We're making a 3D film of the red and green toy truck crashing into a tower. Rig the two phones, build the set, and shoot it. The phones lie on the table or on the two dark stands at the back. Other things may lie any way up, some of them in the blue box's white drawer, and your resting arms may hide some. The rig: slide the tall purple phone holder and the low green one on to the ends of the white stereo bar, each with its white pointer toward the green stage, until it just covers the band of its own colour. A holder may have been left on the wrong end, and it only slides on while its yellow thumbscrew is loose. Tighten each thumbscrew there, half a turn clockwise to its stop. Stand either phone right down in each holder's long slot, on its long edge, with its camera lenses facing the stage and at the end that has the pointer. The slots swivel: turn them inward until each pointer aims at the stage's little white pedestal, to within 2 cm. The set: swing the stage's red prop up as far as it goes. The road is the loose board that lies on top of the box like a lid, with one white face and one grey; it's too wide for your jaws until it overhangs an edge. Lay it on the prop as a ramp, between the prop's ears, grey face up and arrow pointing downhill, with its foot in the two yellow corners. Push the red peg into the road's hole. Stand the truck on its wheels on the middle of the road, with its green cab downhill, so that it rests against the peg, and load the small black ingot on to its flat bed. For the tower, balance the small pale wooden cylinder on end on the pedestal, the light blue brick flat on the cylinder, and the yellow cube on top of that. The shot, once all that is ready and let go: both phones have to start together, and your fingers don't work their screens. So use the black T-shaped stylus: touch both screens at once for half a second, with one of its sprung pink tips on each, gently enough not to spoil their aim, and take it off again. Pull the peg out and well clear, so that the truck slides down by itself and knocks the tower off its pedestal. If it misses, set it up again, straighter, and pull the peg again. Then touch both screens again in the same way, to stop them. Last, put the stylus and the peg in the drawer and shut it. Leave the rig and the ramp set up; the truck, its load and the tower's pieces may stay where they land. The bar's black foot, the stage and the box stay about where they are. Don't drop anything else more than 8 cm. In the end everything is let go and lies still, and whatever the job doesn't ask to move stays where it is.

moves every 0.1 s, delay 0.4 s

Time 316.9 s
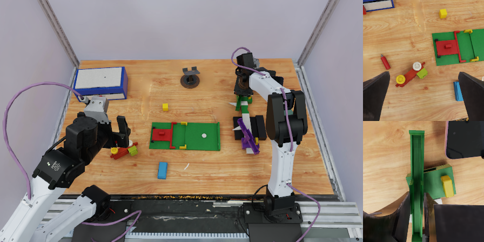C559 R563726423513584552596501474016 L444674352518548586598493483090

R500492503503500500490
R500492503503500500490
R500492503503500500490
R500492503503500500490
R500492503
R500493502
R500493502
R500494501
R500496501
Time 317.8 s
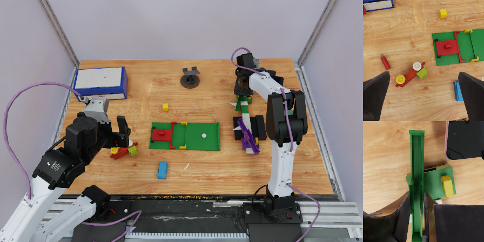C559 R563726423513584553596501473016 L444674352518548586598493483090

hold
hold
hold
hold
hold
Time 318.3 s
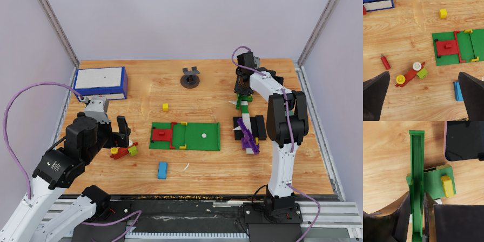C559 R563724423513583555596502474016 L444674352518548586598493483090

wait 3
R500502497498501500490
R499503494497501500490
R499503494496501500490
R499503493496501500490
R500503493495501500490
R500502494496501500490
R500500495496501500490
R500499497497501500490
R499498497
R498498498
R497498498
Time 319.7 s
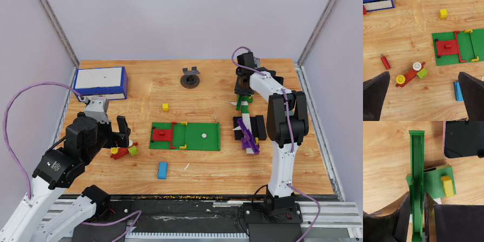C559 R563724422514584553596501474016 L444674352518548586598493483090

R496498498
R495500498498501501490
R495501498
R495503497
R496504497
R496505496497500500490
R497505495497500500490
